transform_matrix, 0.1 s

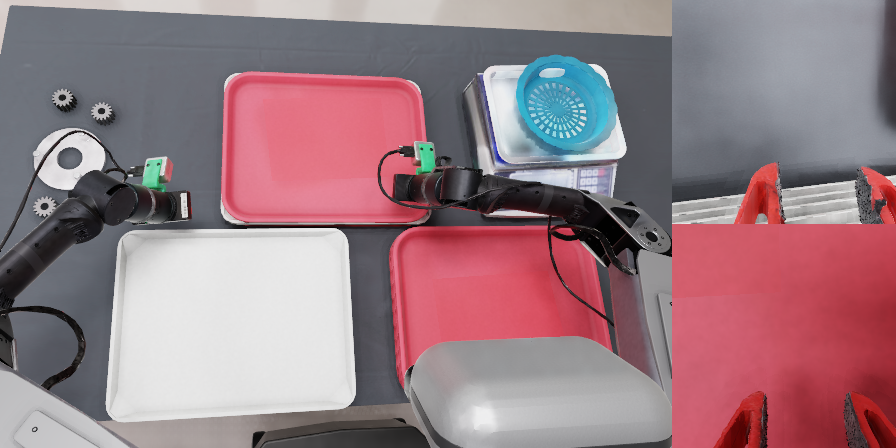R 512 -79 79, 36 11 -93, -2 -99 -12, 24. L 475 368 82, 20 -31 -93, -3 -95 31, 24. Camera 183 206 1010, 27 -14 -95, -7 -99 13
right matrix: 0.932 -0.020 0.361 0.512 -0.062 -0.992 0.106 -0.079 0.356 -0.121 -0.927 0.079; gripper: 0.024
left matrix: 0.980 -0.026 0.196 0.475 0.037 -0.950 -0.311 0.368 0.194 0.312 -0.930 0.082; gripper: 0.024

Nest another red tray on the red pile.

right matrix: 0.927 -0.017 0.374 0.527 -0.055 -0.994 0.093 -0.083 0.371 -0.107 -0.923 0.080; gripper: 0.025
left matrix: 0.980 -0.032 0.195 0.488 0.034 -0.945 -0.325 0.359 0.194 0.325 -0.926 0.082; gripper: 0.025
